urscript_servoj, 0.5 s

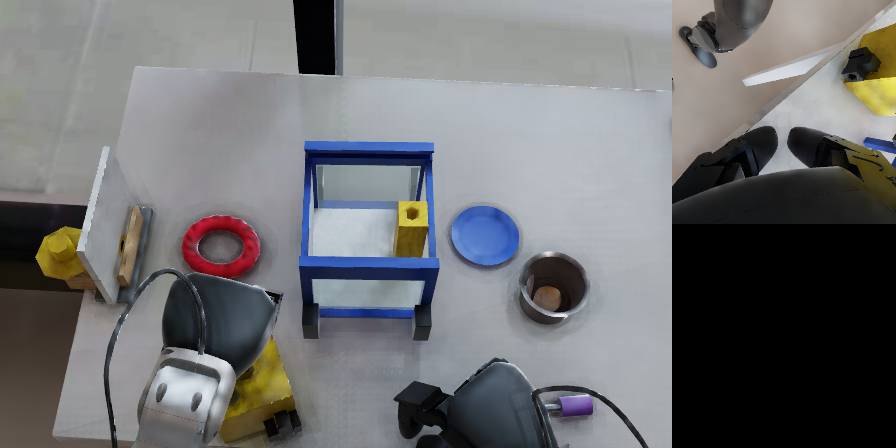R joints 5 -44 39 -6 -49 -14 -32, 202 -65 33, 10 56 -82, 54 66 52, 7, tips -13 78 125, -14 92 119, -50 42 51. L joints -20 43 -54 -35 71 51 -40, 250 90 85, 8 6 -100, 90 -44 4, 43, tips -3 49 122, 0 103 125, 41 35 57. Camera 6 4 773, 49 1 -87, 1 -100 -1
servoj([0.0856, -0.7740, 0.6768, -0.1053, -0.8570, -0.2412, -0.5550]) # right
rq_move(237) # right
set_thumb([-0.013, 0.078, 0.125]) # right
set_index([-0.014, 0.092, 0.119]) # right
set_middle([-0.050, 0.042, 0.051]) # right
servoj([-0.3473, 0.7448, -0.9409, -0.6069, 1.2353, 0.8965, -0.6945]) # left
rq_move(148) # left
set_thumb([-0.003, 0.049, 0.122]) # left
set_index([0.000, 0.103, 0.125]) # left
set_middle([0.041, 0.035, 0.057]) # left

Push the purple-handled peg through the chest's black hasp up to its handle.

servoj([0.1811, -0.9432, 0.4969, -0.1176, -0.4180, -0.1671, -0.3624]) # right
rq_move(190) # right
set_thumb([-0.014, 0.073, 0.127]) # right
set_index([-0.015, 0.096, 0.121]) # right
servoj([-0.3388, 0.7404, -0.9555, -0.6026, 1.2527, 0.9016, -0.6999]) # left
rq_move(152) # left
set_index([0.000, 0.102, 0.125]) # left
